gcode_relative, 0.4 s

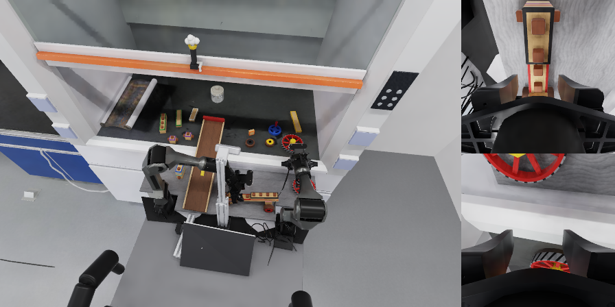R 257 -322 64, 47 -20 -86, -1 97 -23, 53. L 72 -65 34, -1 -39 -92, 100 7 -4, 56. Camera -461 -101 1108, 57 10 -82, 17 -98 1

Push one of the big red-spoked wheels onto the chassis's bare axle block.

T1 G91 G1 X41.5 Y18.5 Z19.8 A5.8 B-0.3 C-1.0 S53.7
T2 G91 G1 X0.0 Y0.0 Z0.0 A0.0 B0.0 C0.0 S57.6
